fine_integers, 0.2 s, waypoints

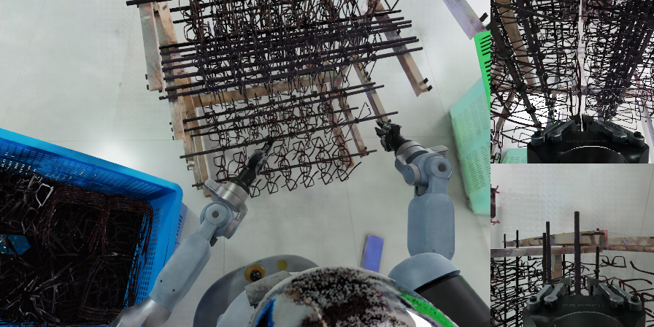R 435 -571 493, 79 -19 -59, -58 8 -81, 25. L 475 -185 568, 59 -81 -3, 4 -1 100, 4. Camera 122 37 1389, 35 -13 -93, -35 -94 0
43488,-57102,49273,-15350,18465,-9849,2488,47463,-18472,56769,15381,5208,4673,432

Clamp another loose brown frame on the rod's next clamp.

43482,-57117,49266,-15351,18468,-9851,2640,47406,-18459,56178,15375,5203,4691,0
